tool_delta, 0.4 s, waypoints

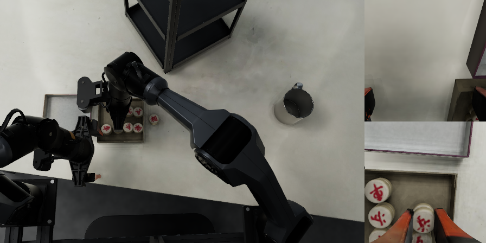R -99 821 269, -18 98 -3, -5 2 100, 24. L -142 828 145, 31 95 3, -2 -2 100, 100. Camera 858, 9 96 28, 100 -9 0

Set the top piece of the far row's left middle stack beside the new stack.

R440488481500500499492 L501498502503502500500
